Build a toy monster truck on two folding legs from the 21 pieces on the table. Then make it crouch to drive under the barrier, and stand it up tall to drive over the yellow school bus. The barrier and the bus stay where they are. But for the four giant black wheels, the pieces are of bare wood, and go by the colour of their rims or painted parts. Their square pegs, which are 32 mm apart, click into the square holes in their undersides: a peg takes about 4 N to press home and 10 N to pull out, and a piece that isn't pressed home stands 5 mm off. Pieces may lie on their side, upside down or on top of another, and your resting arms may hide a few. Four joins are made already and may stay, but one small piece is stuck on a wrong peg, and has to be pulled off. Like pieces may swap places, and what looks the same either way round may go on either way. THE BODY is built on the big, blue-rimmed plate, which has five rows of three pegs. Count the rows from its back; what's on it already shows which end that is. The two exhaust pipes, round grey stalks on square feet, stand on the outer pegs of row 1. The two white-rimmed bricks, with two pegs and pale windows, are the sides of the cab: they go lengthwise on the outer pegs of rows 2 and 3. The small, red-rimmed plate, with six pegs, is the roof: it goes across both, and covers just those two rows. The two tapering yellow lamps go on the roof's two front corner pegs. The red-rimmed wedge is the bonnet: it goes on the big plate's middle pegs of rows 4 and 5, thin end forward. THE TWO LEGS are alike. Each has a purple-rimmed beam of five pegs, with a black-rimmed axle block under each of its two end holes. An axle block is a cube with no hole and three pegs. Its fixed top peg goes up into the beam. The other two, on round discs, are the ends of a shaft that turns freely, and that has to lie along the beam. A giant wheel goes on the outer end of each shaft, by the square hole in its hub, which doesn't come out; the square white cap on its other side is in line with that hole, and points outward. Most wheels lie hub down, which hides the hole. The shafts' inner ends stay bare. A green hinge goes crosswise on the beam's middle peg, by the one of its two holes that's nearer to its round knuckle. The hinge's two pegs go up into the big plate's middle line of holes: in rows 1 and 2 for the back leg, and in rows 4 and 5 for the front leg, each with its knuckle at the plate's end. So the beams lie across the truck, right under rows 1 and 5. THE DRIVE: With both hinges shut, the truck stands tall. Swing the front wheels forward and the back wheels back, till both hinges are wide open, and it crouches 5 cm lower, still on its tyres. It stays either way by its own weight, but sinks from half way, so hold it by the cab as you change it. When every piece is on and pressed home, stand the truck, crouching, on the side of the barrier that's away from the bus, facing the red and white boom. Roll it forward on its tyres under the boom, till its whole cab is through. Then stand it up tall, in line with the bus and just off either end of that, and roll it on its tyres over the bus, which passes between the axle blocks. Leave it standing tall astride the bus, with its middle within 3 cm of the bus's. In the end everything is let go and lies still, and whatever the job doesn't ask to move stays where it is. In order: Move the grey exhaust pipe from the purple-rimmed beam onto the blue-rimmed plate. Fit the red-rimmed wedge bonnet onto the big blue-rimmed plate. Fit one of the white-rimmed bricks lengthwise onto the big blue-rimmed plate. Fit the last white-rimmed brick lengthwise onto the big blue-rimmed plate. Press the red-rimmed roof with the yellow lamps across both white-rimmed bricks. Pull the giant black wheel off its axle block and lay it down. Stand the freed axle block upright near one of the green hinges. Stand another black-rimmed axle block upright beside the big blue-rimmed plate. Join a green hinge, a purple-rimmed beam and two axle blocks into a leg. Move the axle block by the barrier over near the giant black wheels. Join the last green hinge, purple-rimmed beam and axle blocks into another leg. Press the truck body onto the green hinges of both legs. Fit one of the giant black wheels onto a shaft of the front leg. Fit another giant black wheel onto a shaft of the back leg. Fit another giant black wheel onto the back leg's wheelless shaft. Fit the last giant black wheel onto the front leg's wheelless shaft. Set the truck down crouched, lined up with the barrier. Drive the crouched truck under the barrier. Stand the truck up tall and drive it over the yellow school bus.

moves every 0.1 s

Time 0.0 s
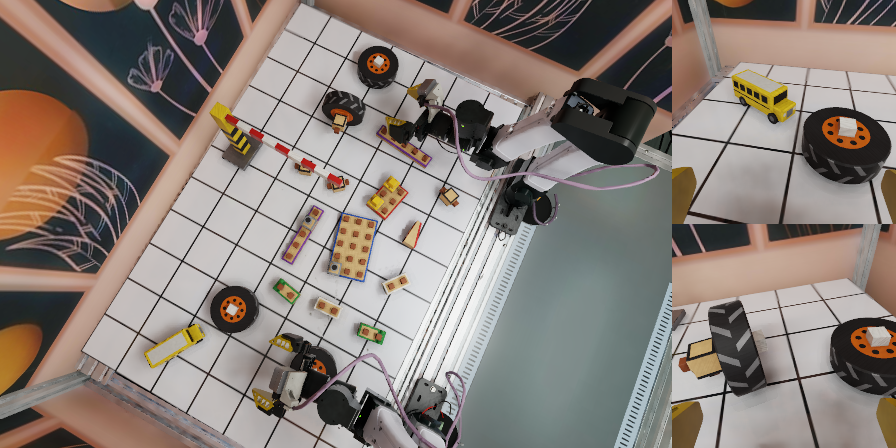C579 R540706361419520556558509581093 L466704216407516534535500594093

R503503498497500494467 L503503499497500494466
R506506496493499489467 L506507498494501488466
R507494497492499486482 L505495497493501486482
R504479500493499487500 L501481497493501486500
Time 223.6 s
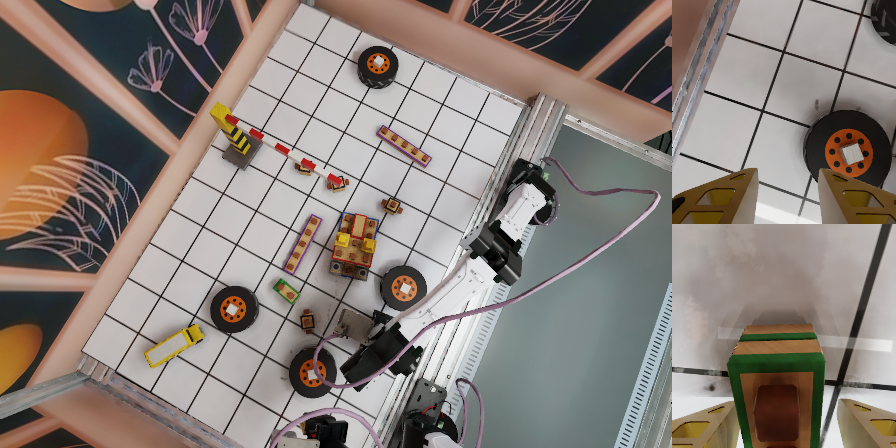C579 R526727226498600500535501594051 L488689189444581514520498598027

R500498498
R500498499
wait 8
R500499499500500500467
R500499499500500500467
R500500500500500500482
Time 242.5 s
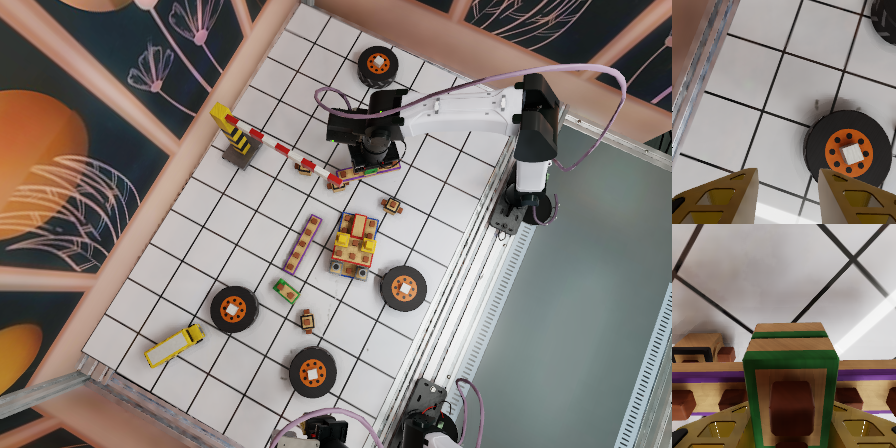C579 R520709325497600501597502525031 L488689189444581514520498598027

R490503494501501501490
R490504494
R495506497
R497507500
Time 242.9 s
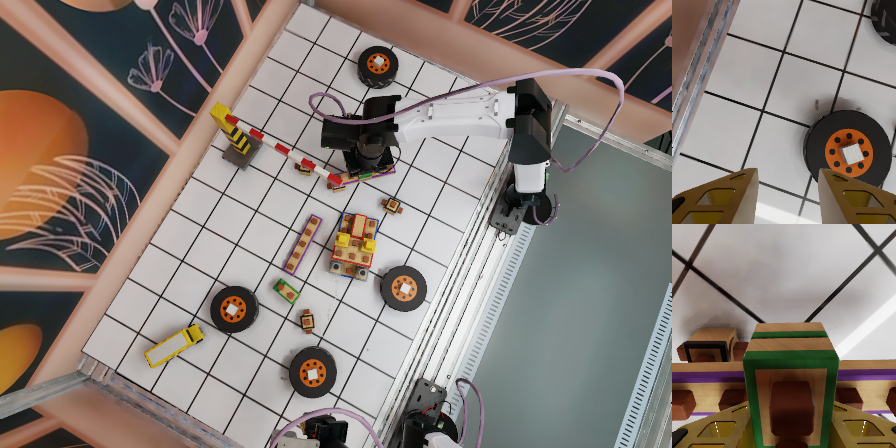C579 R517710323496600501597503525031 L488689189444581514520498598027

R499505502
R500503502
R501503502
R502503502
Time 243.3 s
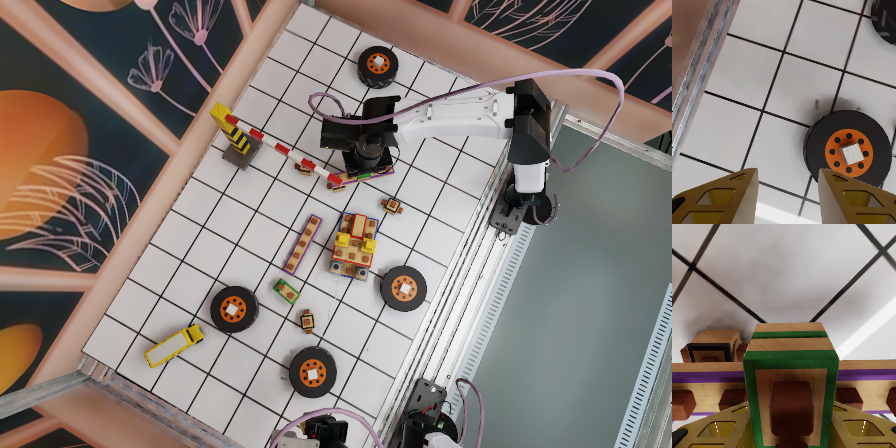C579 R516710323496600501597504524031 L488689189444581514520498598027

R502503502
R502503502
R503503502
R503503501
R503503501
R503503501
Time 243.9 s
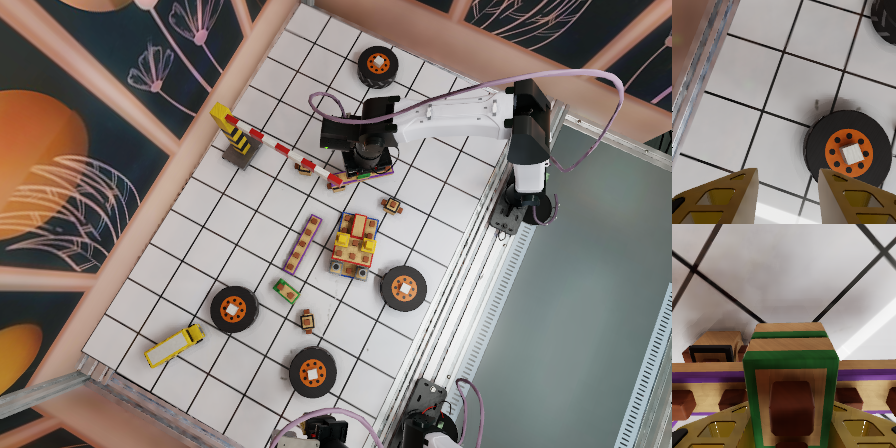C579 R516711323495600501597504524031 L488689189444581514520498598027

R503502501
R503502501
hold
hold
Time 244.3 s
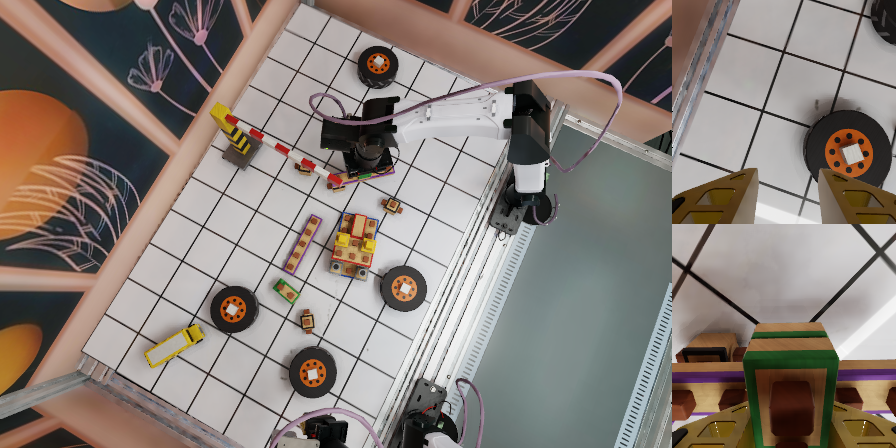C579 R517711323496600502597503524031 L488689189444581514520498598027

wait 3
R500503500
R501506500499500498490
R501505500
R500504500
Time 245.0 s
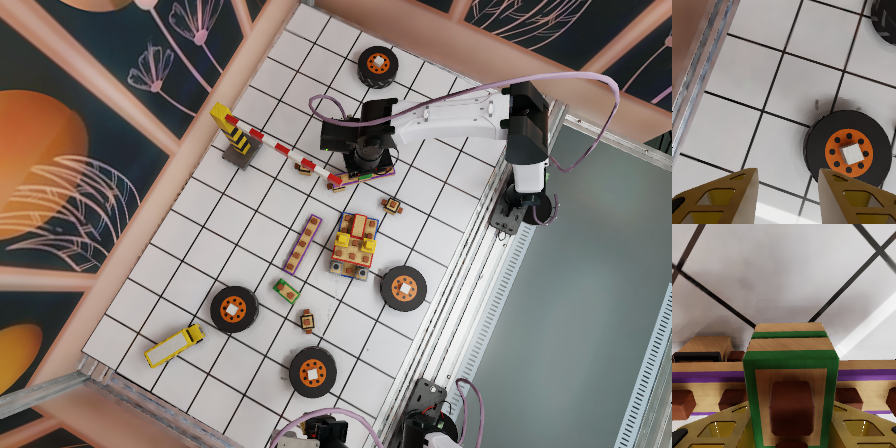C579 R517713323498600502597502524031 L488689189444581514520498598027

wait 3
R505506500500500497490
R510513500500500495490
R518521500500500490490
R526529500500500486490
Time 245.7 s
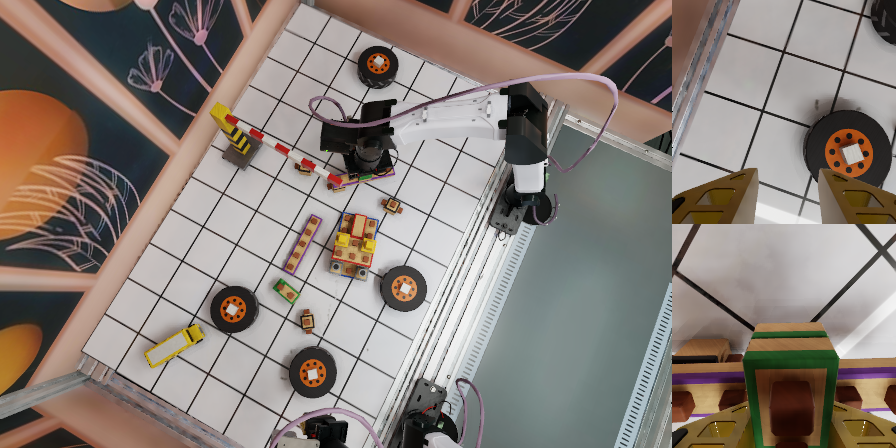C579 R517714323498600502597501523031 L488689189444581514520498598027

R532531500500500482490
R539534500500500479490
R538533500500500479490
R538533500500500479490
R518516500500500490490
R501501499499500500490
R502502499
R503503499
R503503499
R503503499
R503503499
R503503499
R503503499
R503503499
R509487499499493497490
R516470499500487495490
R525459499500471495490
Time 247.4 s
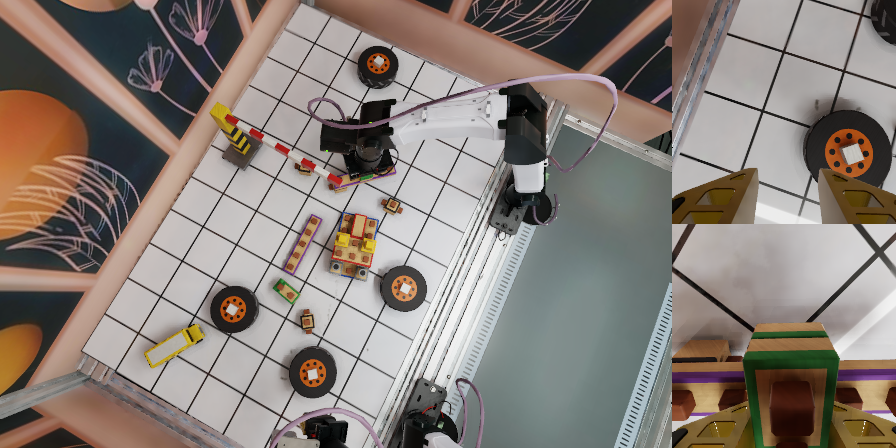C579 R519713323501600501596499529031 L488689189444581514520498598027

R533450501499457497490
R538446501499448500490
R541442502499445503490
R546449502499444502490
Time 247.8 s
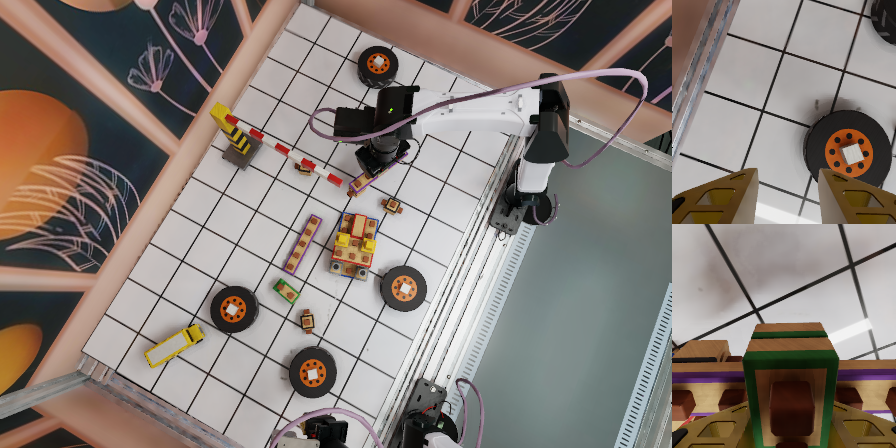C579 R525703323500600501578499562031 L488689189444581514520498598027

R549459501500443500490
R549467500500443499490
R548471499500443499490
R544474496500443501490
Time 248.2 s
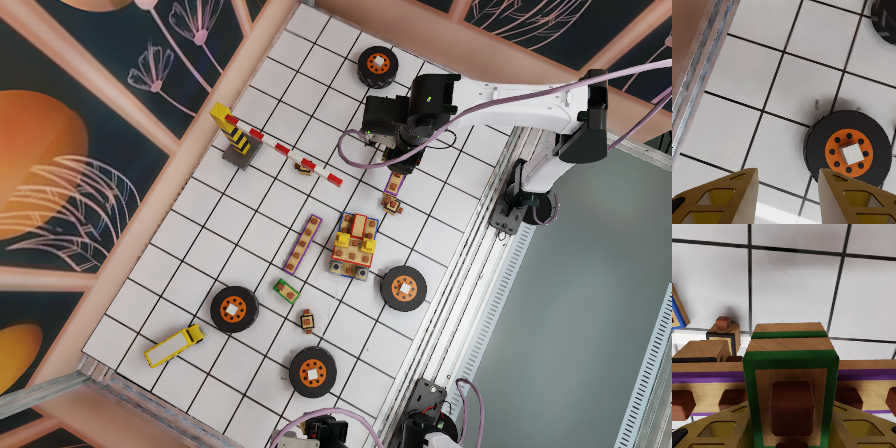C579 R539693324500600500531500595031 L488689189444581514520498598027

R540477494500444502490
R533482492501444503490
R527486490502445504490
R521493485502445504490
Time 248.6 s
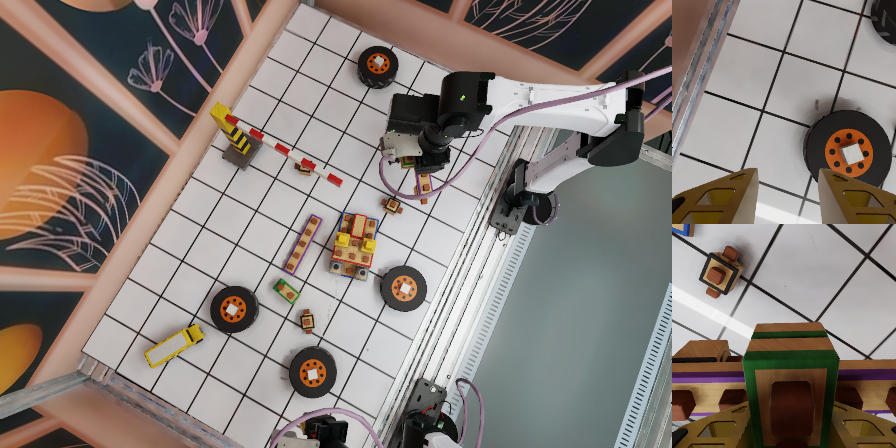C579 R549690322499600500482499598031 L488689189444581514520498598027

R515497480502445505490
R505506472501446506490
R496512467501447508490
R490518463501451508490
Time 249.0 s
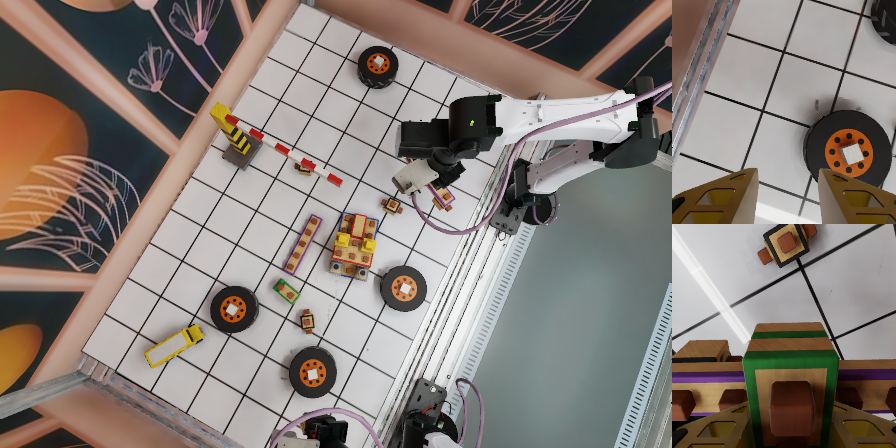C579 R553695314500600500436500577031 L488689189444581514520498598027

R487521462500455509490
R488523467500463509490
R491526472499470508490
R497524483499482505490
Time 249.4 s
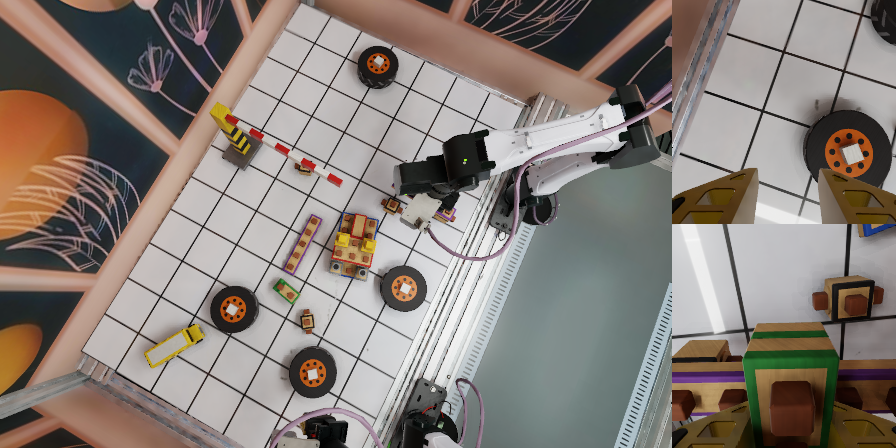C579 R554705304499600500414499551031 L488689189444581514520498598027

R502522491499490502490
R500512496499495502490
R498505496499496503490
R496499496498497503490
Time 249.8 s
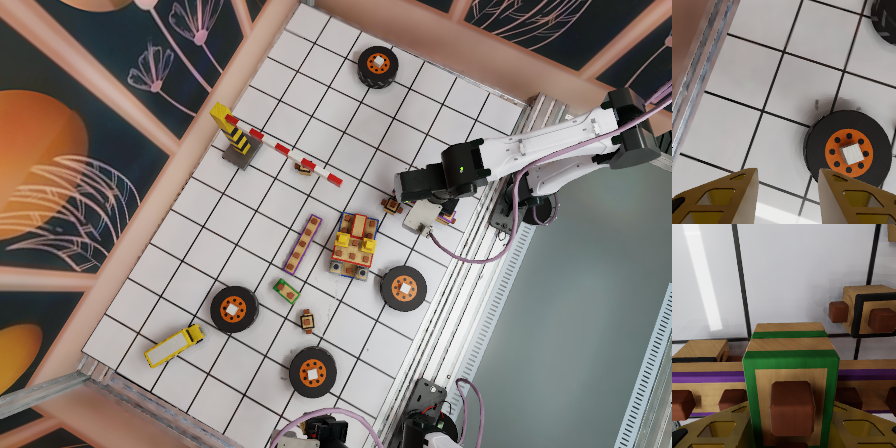C579 R555710304499600500412499548031 L488689189444581514520498598027

R497498496498497503490
R498498496498497502490
R499498496499497502490
R499498497499497502490
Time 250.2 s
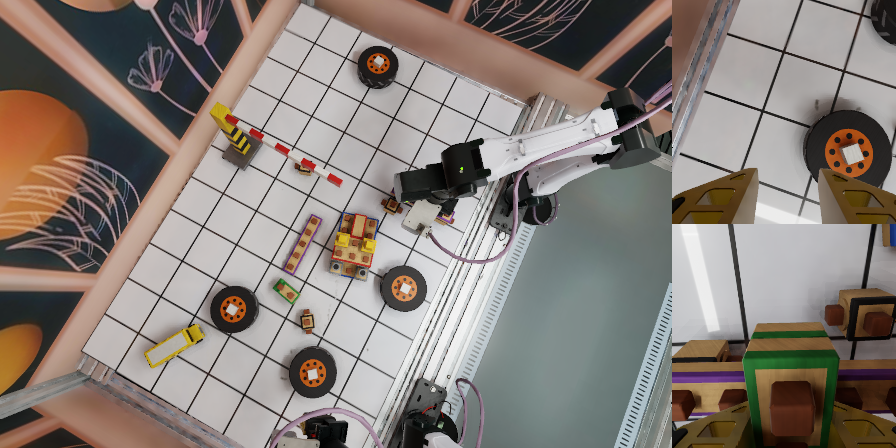C579 R554710304498600500412498547031 L488689189444581514520498598027

R500498497
R500498498
R500497498
R499497499
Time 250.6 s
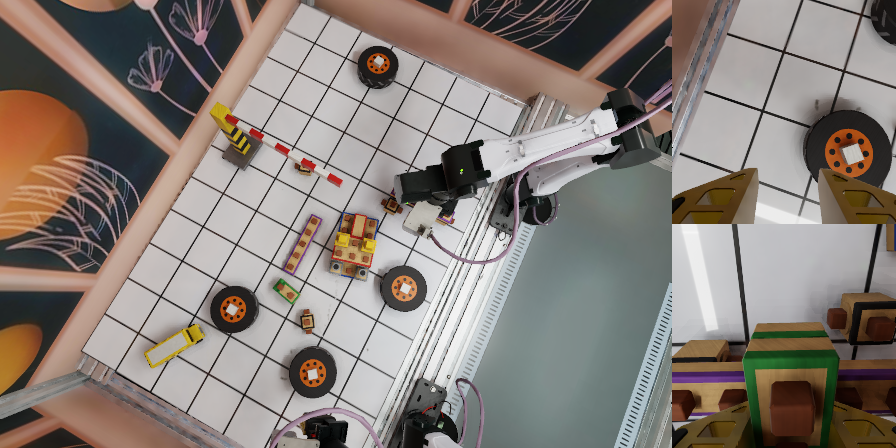C579 R554710303498600500411498545031 L488689189444581514520498598027

R499497499
R500497499
hold
hold
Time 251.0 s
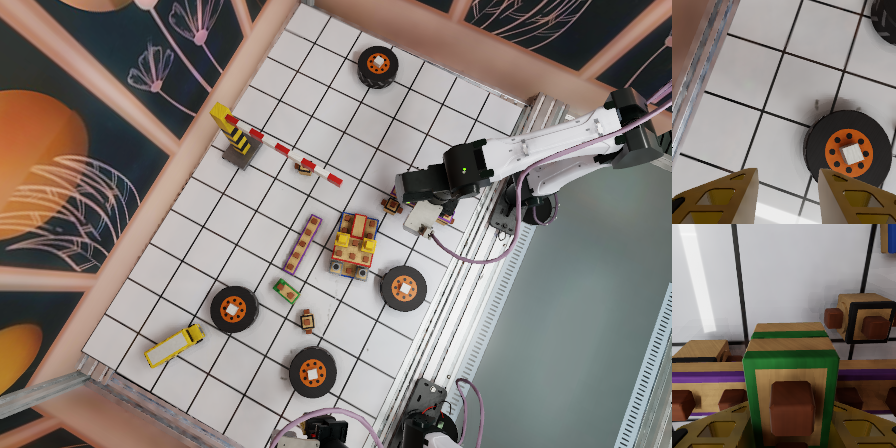C579 R554709303497600500411497545031 L488689189444581514520498598027

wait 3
R499501497
R498501494
R495501487498500499490
R492500483
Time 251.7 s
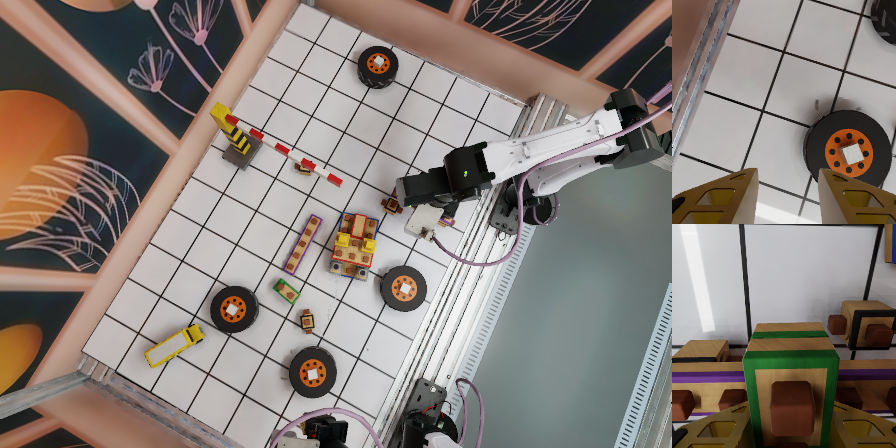C579 R554709302497600500410497543031 L488689189444581514520498598027

R490501482497502499490
R488502482497503499490
R489504488497504500490
R490506492498504500490
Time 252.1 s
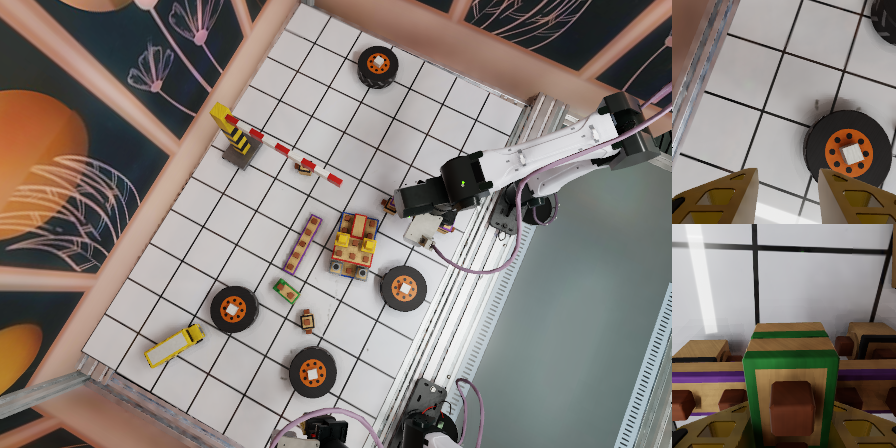C579 R553710297497600498409498542031 L488689189444581514520498598027

R491505495498504500490
R492504496498504500490
R494504497499503499490
R495504497499503499490
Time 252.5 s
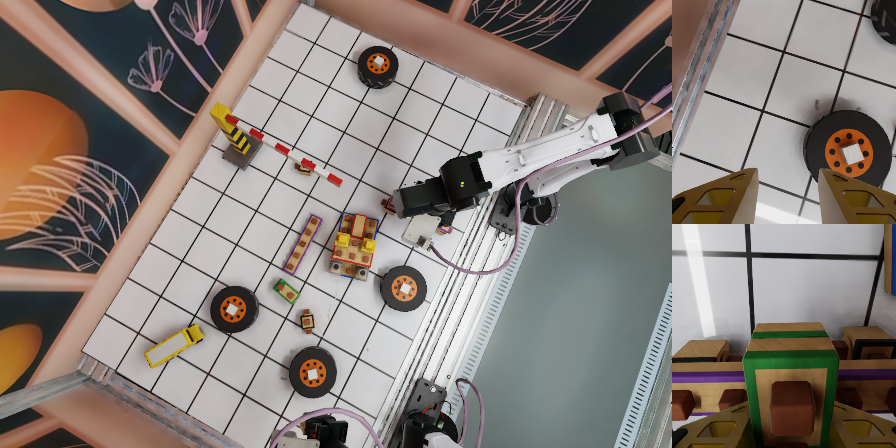C579 R553710297496600498409497542031 L488689189444581514520498598027

R495504497499503499490
R495504497499503499490
R496503497
R496500498
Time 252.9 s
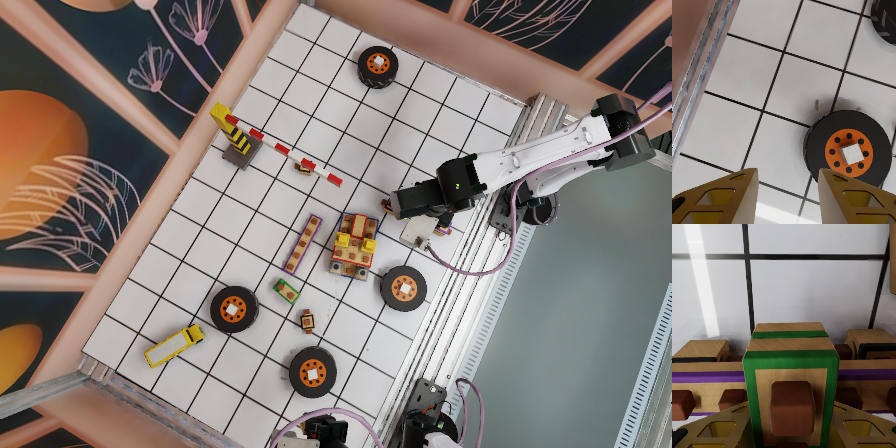C579 R552712297498600498410499544031 L488689189444581514520498598027

R496498498
R496497499
R498498499
hold
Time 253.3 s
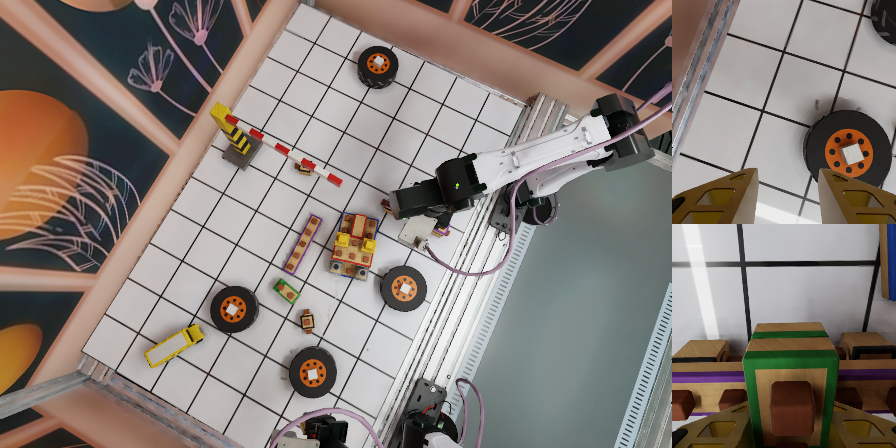C579 R551711296497600497411498545031 L488689189444581514520498598027

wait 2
R501504500500500498490
R502507500501500496490
R502507500501500497490
R501504501
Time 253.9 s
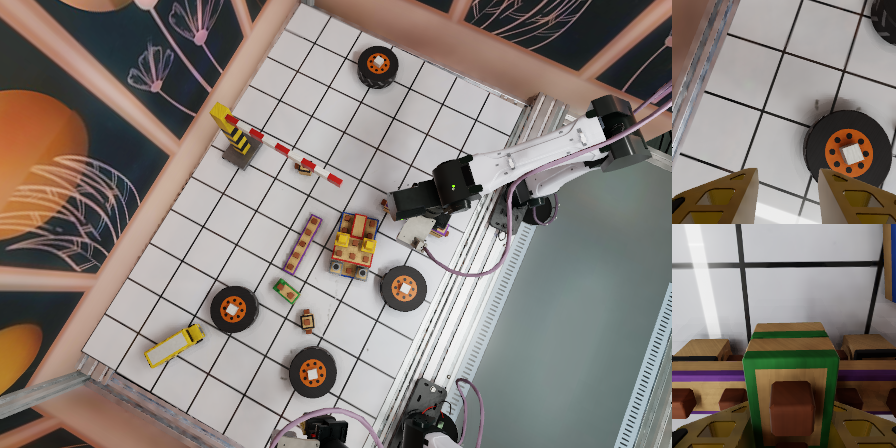C579 R551712296498600497411500545031 L488689189444581514520498598027

R503504501
R503504501
R503504501
R503504501
R503504501
R503504501
R503503501
R503503501
R503503501
R503503501
R502503501
R503503501
R502499501500500500490
R501496501499500501490
R502495501
R503495501500500500490
R503496501
R503496501
R503496501
R503496502
R503496501
R503496501
R503496501
R503496501
R503497501
R503497501
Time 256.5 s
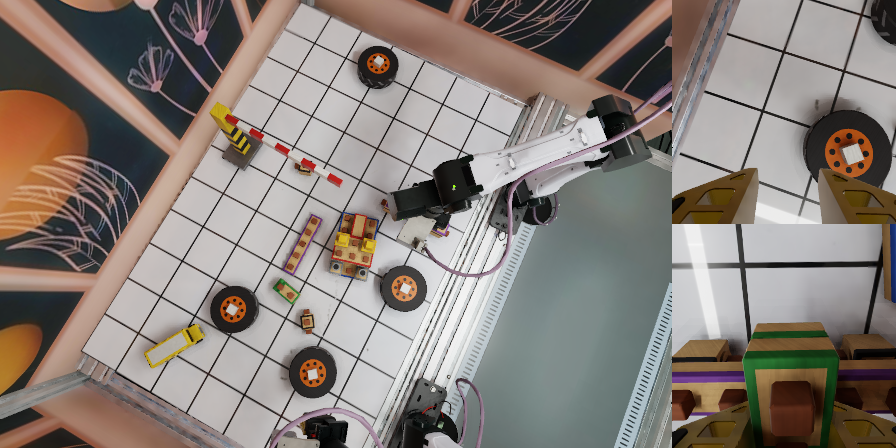C579 R551712296498600498411499545031 L488689189444581514520498598027

R503498501
R501498501
R500498501
R499498500
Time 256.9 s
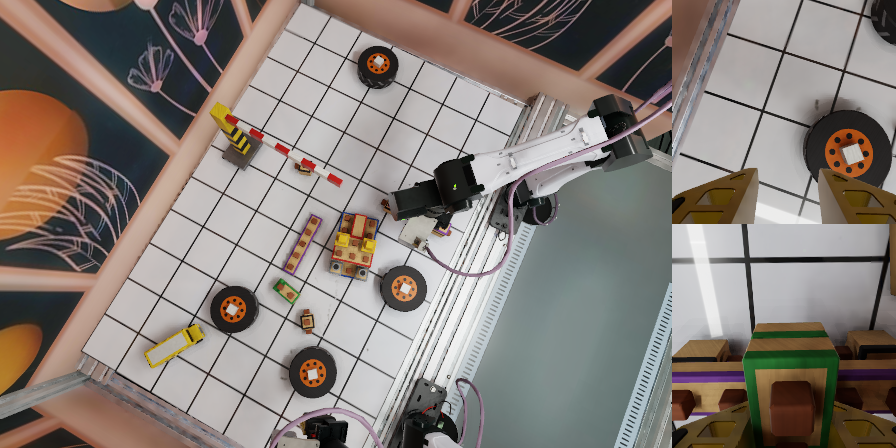C579 R552711296499600498411500545031 L488689189444581514520498598027

R499499500
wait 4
R498500501
R498500502499501502490
R498500502
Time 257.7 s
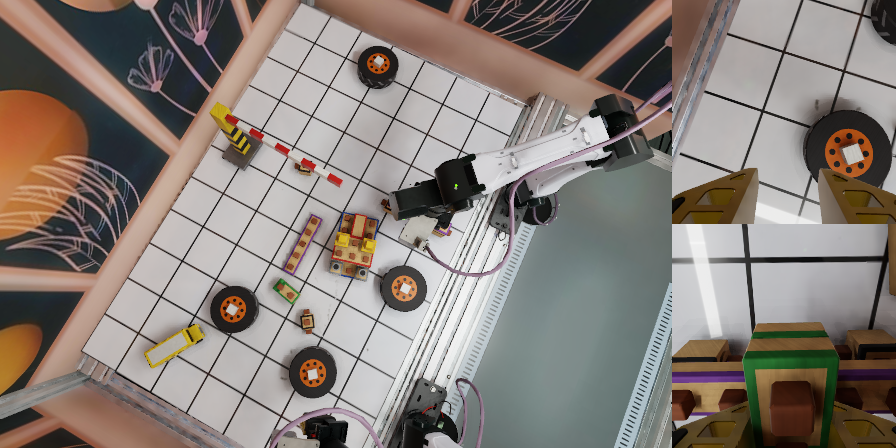C579 R552711296499600498411500545031 L488689189444581514520498598027

R498500501
R495499500
R495500500
R495500500
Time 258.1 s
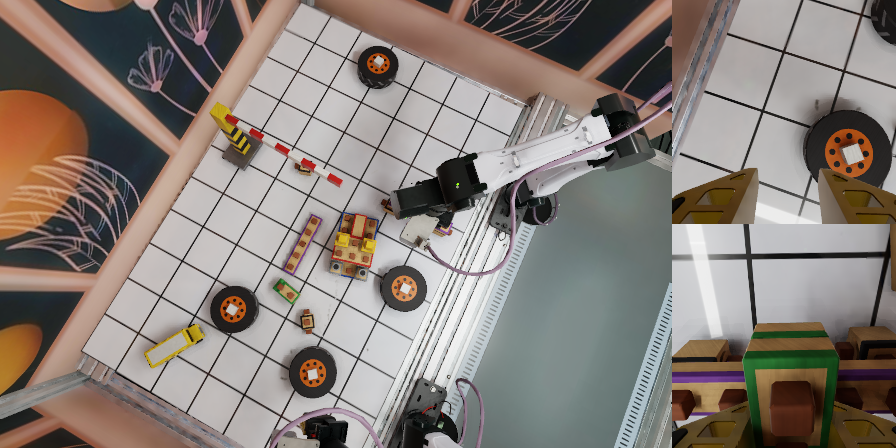C579 R553711297498600498411500546031 L488689189444581514520498598027

R496500499
R496500499
R497500499
R498500499
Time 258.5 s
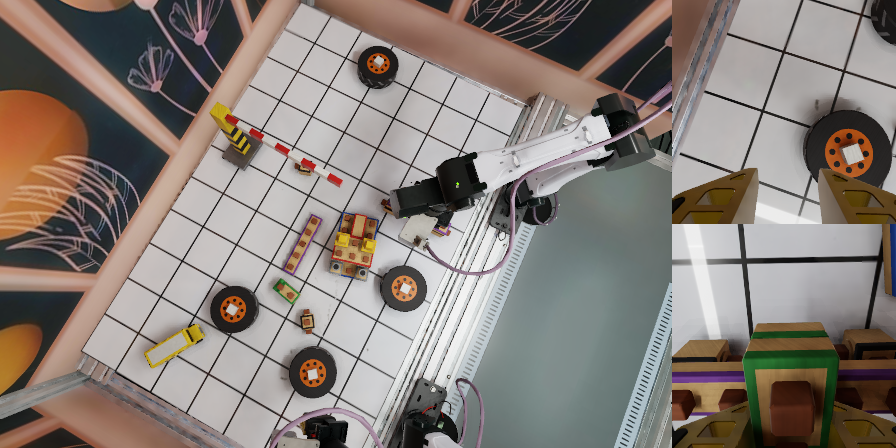C579 R552711297497600497411499546031 L488689189444581514520498598027

hold
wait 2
R501504500501499498490
R502507500501499496490
R502507500501499497490
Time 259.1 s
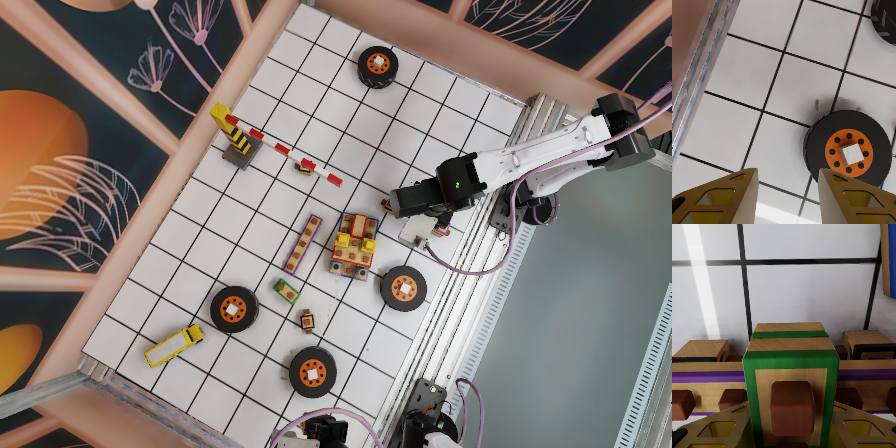C579 R552711297497600497411499545031 L488689189444581514520498598027

R502507500501500497490
R502507500501500497490
R502507500501500497490
R502507500501500497490
R502507500501500497490
R502506500501500497490
R501505500
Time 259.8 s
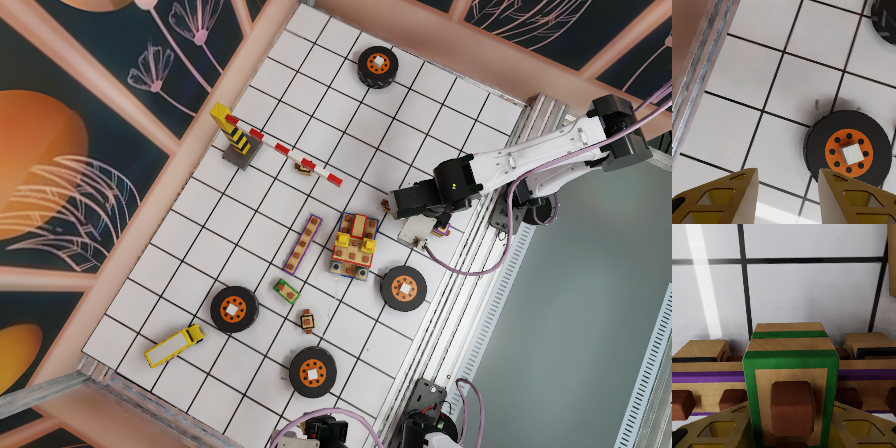C579 R552712297499600497411500545031 L488689189444581514520498598027

R501503501
hold
hold
hold
R505504500500500498490
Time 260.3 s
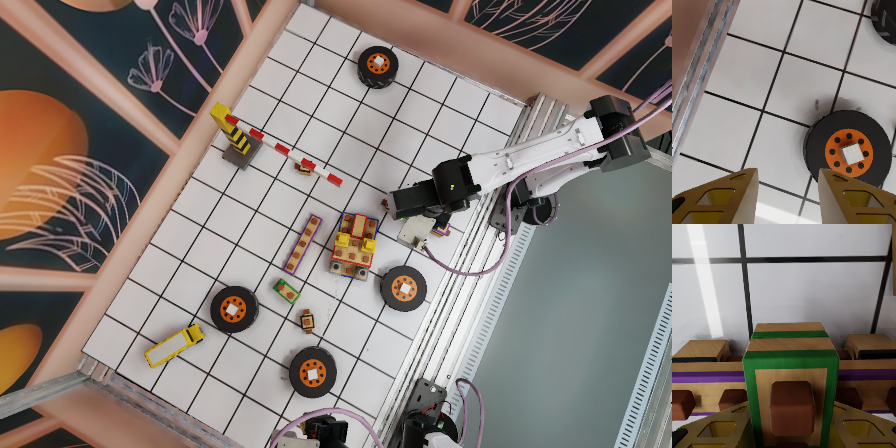C579 R552713297499600497411501545031 L488689189444581514520498598027

R509509499500500496490
R516514498499500492490
R522518498499501488490
R528520498499501485490
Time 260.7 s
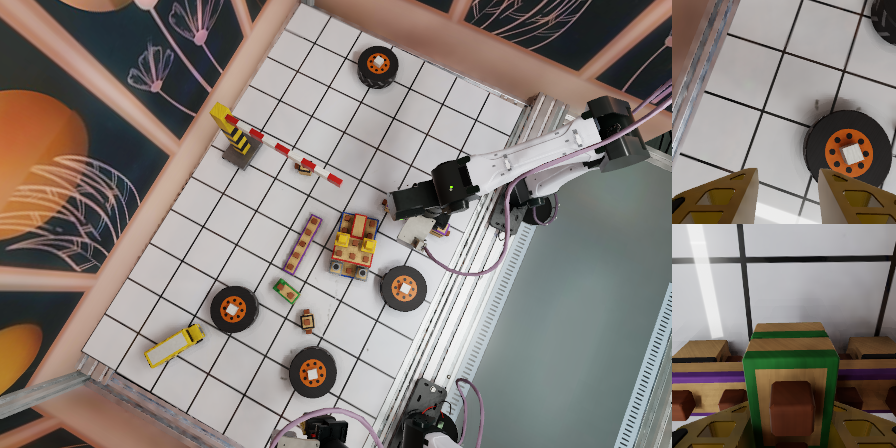C579 R552714297500600497411501545031 L488689189444581514520498598027

R535521498498501482490
R534520498498501482490
R534520498498501482490
R517510499500501491490
R501502500501500500490
R502502500
R502503500
R503503500
R502503500
R502503500
R502503500
R502503500
R502503500
R502502500500500499521
R501500500499500500521
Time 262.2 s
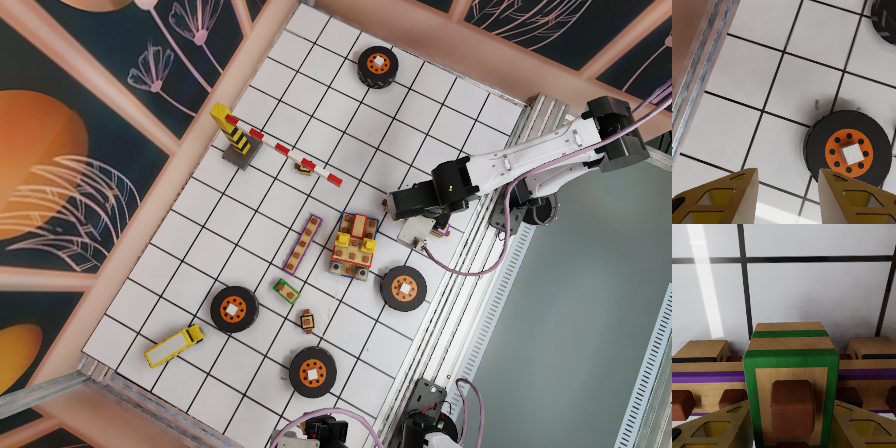C579 R552714297500600497411501545043 L488689189444581514520498598027

R501500500500500500516
hold
R507485501500501497500
R513470502500502494500
R498451503497508502500
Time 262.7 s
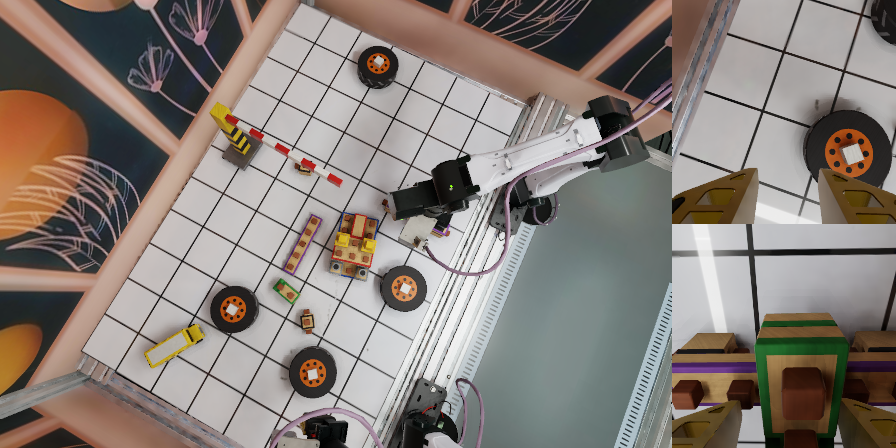C579 R553712297502600498411503545051 L488689189444581514520498598027

R478437504494515513500
R463446514490526525500
R456459525487534532500
R457475535486538534500
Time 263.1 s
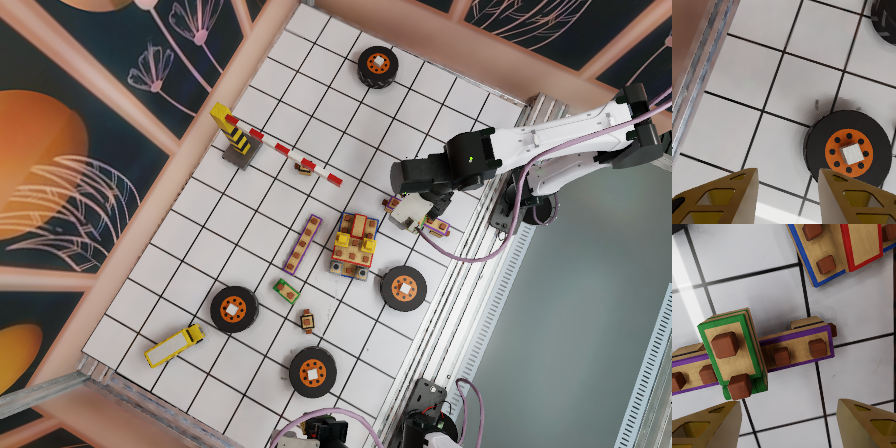C579 R545700303481598492425490565051 L488689189444581514520498598027

R457485538486539535500
R454487540486539538500
R448483541487540541500
R441478540487539544500
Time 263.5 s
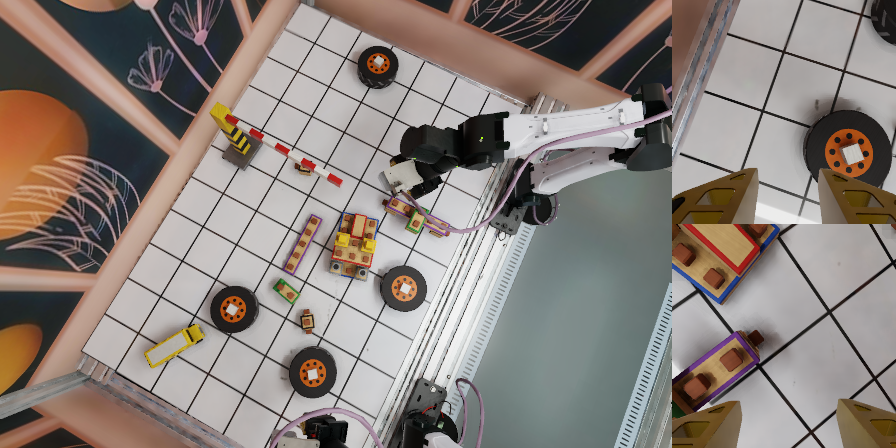C579 R538704316454589496460483590051 L488689189444581514520498598027

R436474538486539547500
R432474531485536546500
R431474526485533546500
R425483522486528540500
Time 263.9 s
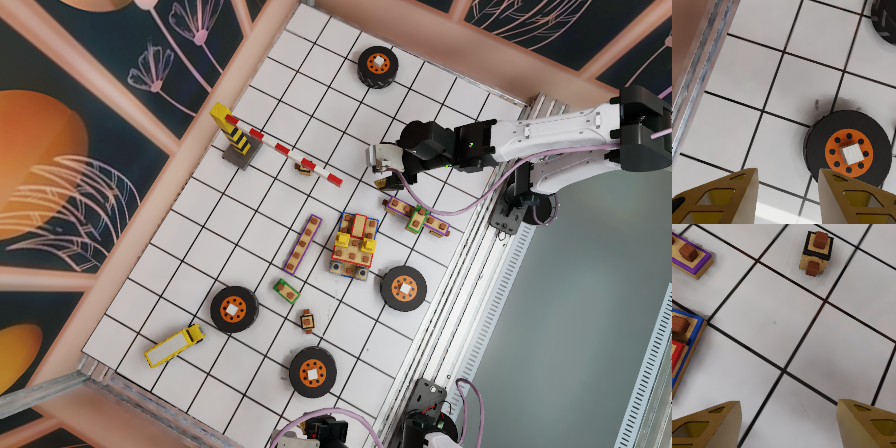C579 R526707321431573503492488599051 L488689189444581514520498598027

R424492520487524535500
R426499518490517527500
R429500516494511521500
R432492514498507518500
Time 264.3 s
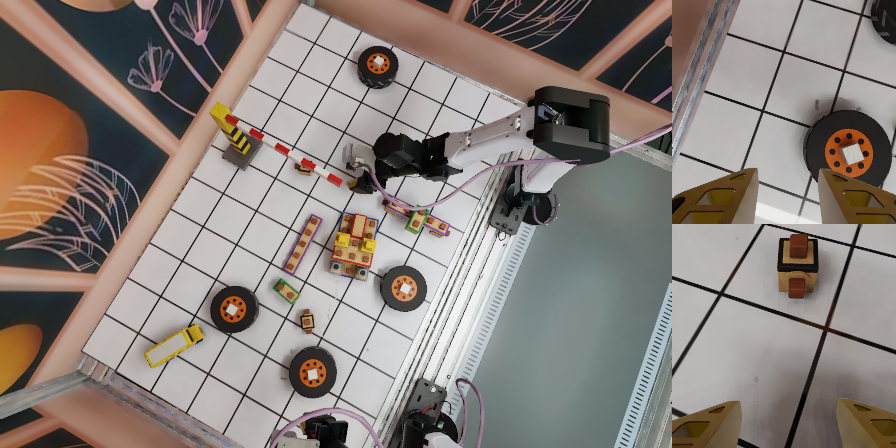C579 R509723325425566507510500600051 L488689189444581514520498598027

R434486514501505517500
R446484512501504514500
R456487512501504511500
R468483510501504510500
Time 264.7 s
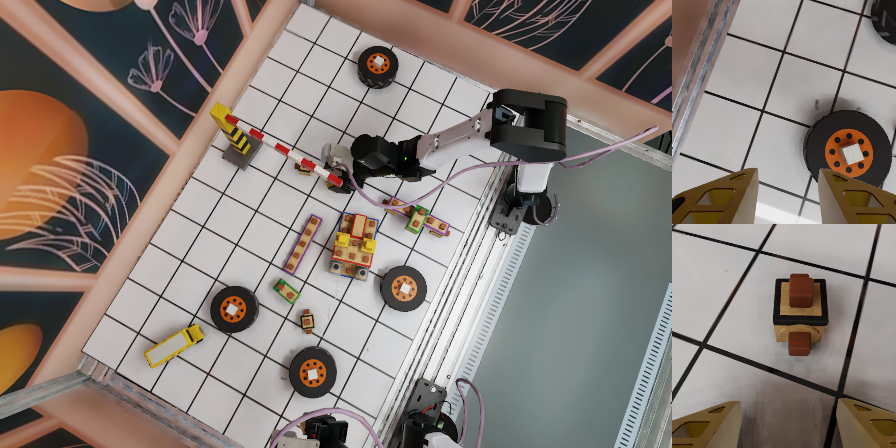C579 R498727326423563507511501599051 L488689189444581514520498598027

R476480508502504510500
R481477508502504510500
R481477509502504510500
R481477509502504510500
R481477509502504510500
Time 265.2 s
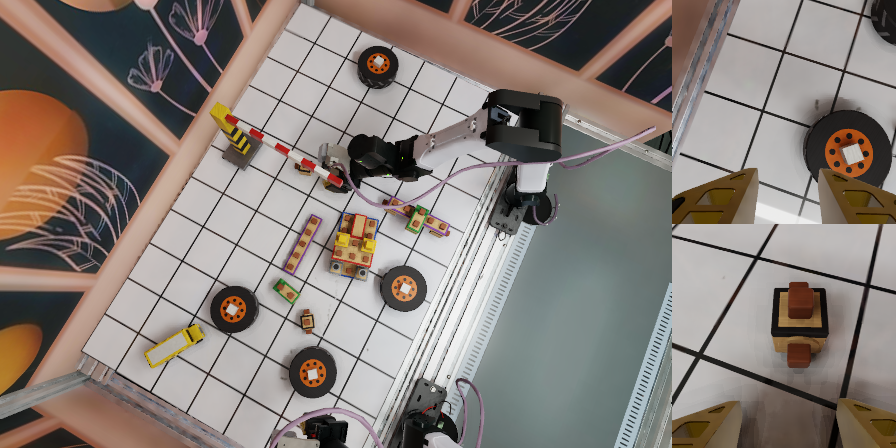C579 R497726326422563508511501599051 L488689189444581514520498598027

R483479507501503509500
R489486505501503507500
R495494503500502503500
hold
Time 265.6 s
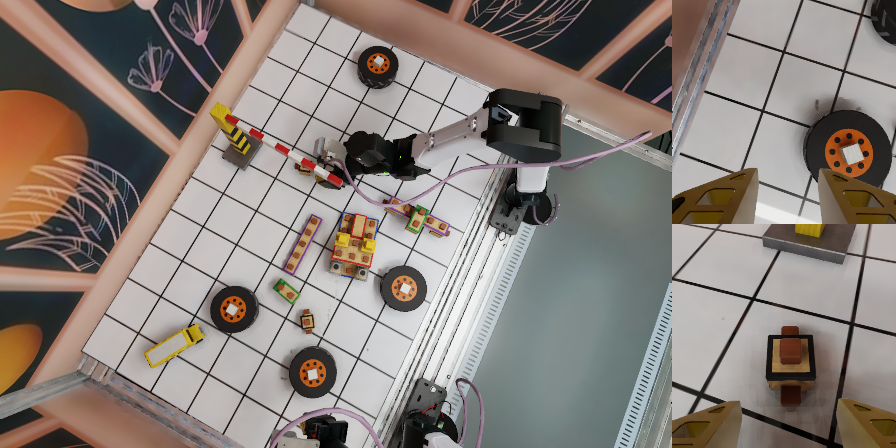C579 R492721328418556511514501599051 L488689189444581514520498598027

hold
hold
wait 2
R492505502500500500500
R483510504500502501500
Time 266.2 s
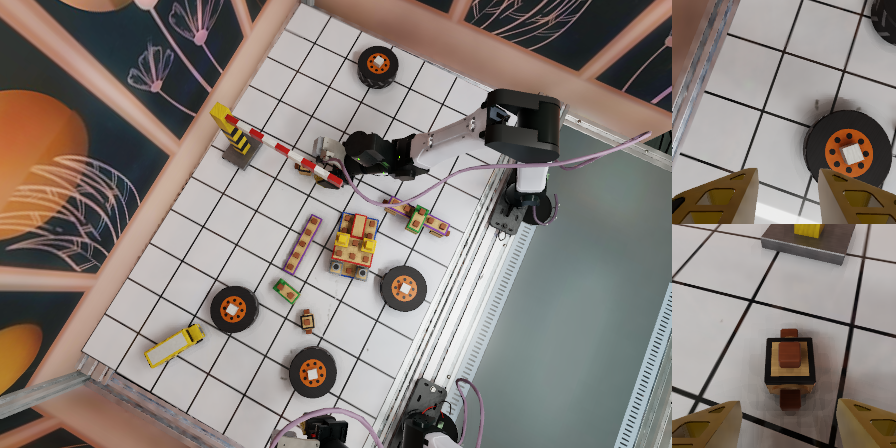C579 R491722328418556511514501599051 L488689189444581514520498598027

R478513505
R479513505
R483508504
R486504503
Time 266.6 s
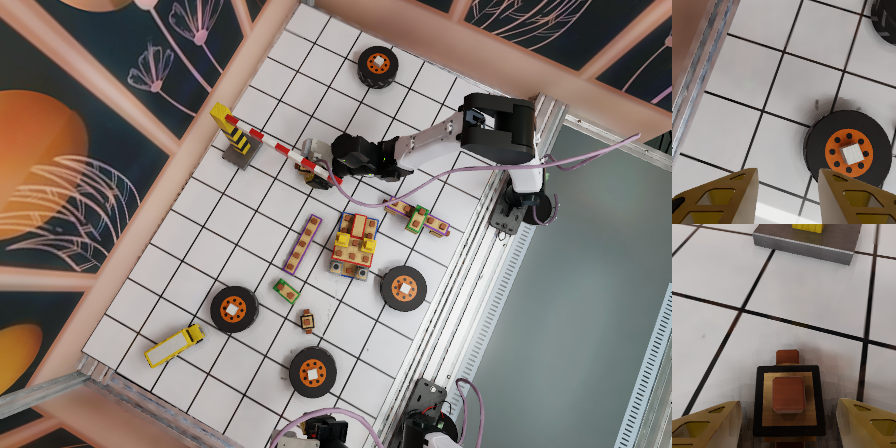C579 R484727329418556512516501599051 L488689189444581514520498598027

R492501502
R496500501
hold
hold
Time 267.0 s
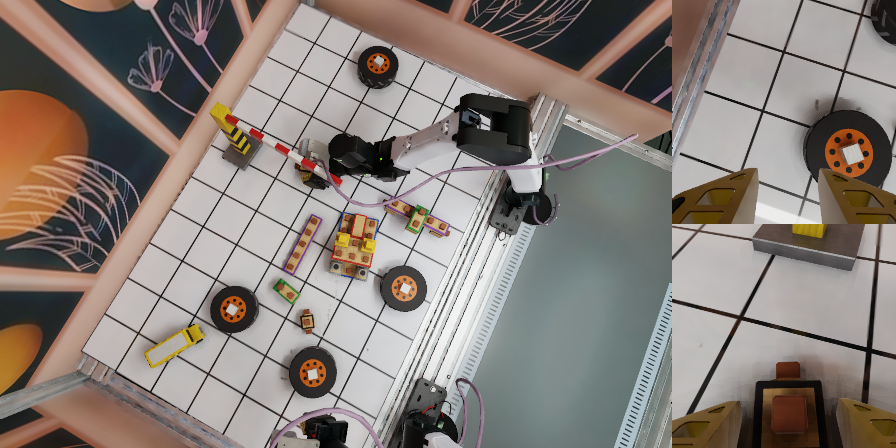C579 R483727330418555513516501599051 L488689189444581514520498598027

R499500500500500500467
R500500500500500500467
R500500500500500500482
R500500500500500500489
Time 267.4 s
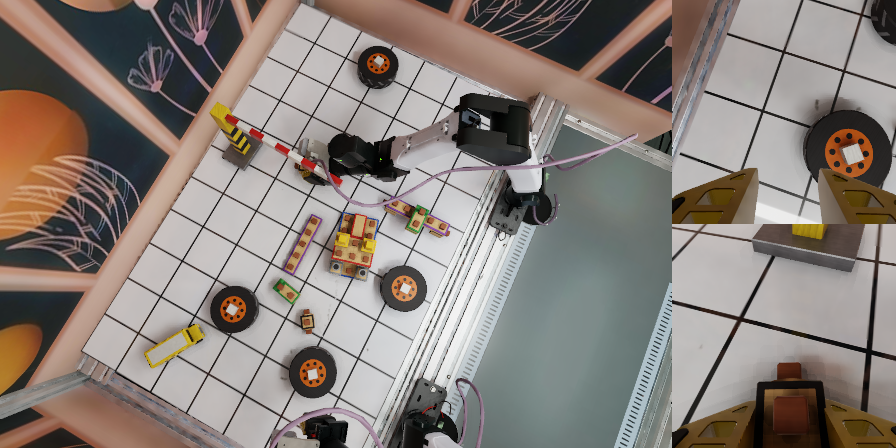C579 R483727330418555513516501599031 L488689189444581514520498598027

R500500500500500500489
R500500500500500500489
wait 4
R515494496500500499490
R530489493499499498490
R552479489499498496490
R568469487499496495490
R575461495499496496490
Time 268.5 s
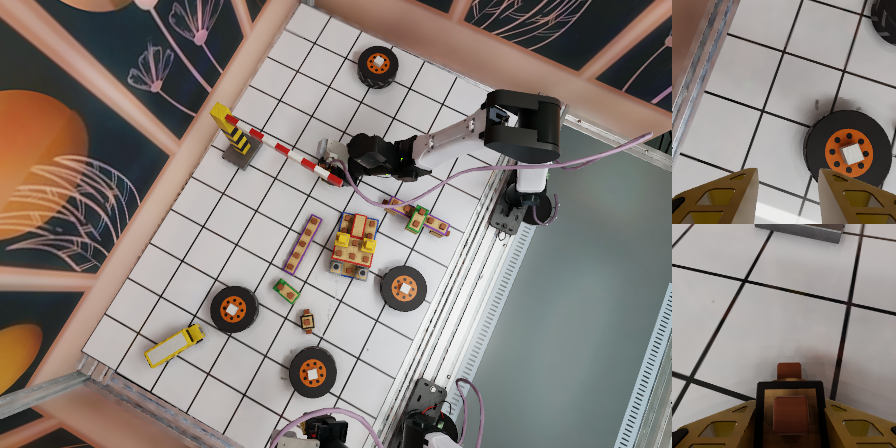C579 R497722328419558512516501599031 L488689189444581514520498598027

R577460503498496496490
R586475511495502492490
R596492514493508486490
R591507486489515479490
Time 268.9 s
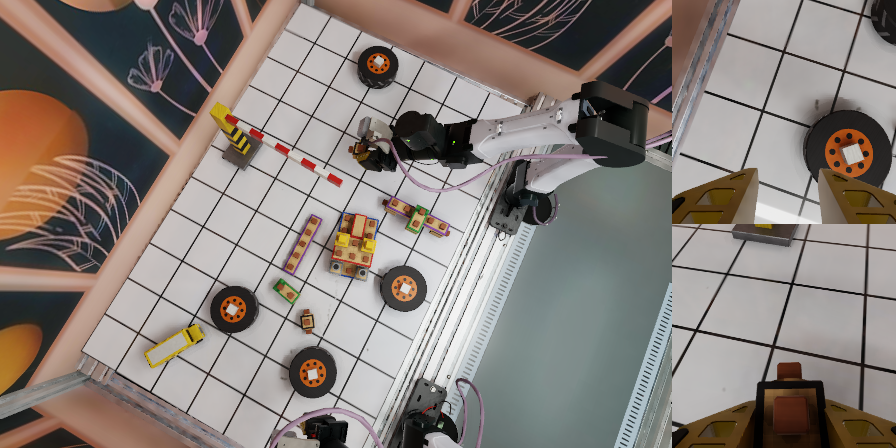C579 R520709334421559518524503597031 L488689189444581514520498598027

R582515460484520473490
R567511440488522473490
R562506438494525473490
R554485446503525482490
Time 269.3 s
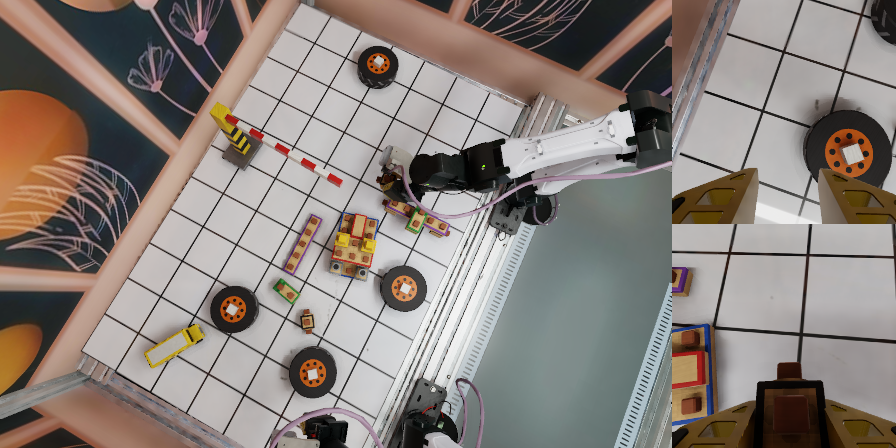C579 R534708311437576518536508593031 L488689189444581514520498598027

R549467455511525491490
R544458460515521500490
R538453463518517506490
R526456460517512510490
